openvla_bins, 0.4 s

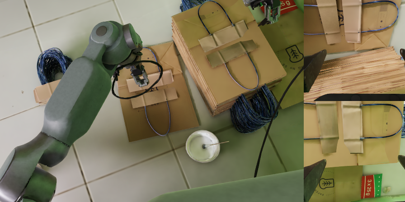R 279 -256 1020, -15 21 97, -43 -90 13, 100. L -23 -107 1105, 24 9 97, -24 -96 15, 101. Camera 1201, 0 -26 -96

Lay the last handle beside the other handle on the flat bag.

done
